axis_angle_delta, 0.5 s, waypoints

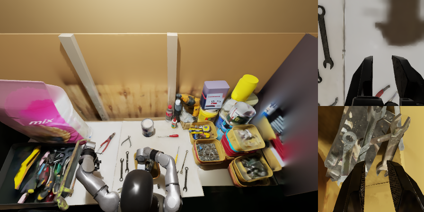R 252 38 66, -6 -1 -100, -3 100 -1, 23. L 206 336 132, -18 -4 -98, -18 98 -1, 21. Camera -50 -61 1051, 66 0 -75, 3 -100 2

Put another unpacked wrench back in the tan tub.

right position: -0.6 0.6 3.8; rotation: 0.27 0.48 -0.84 8.9; gripper: 2.4
left position: 0.0 0.0 0.0; rotation: 0.79 0.30 -0.54 0.3; gripper: 2.1
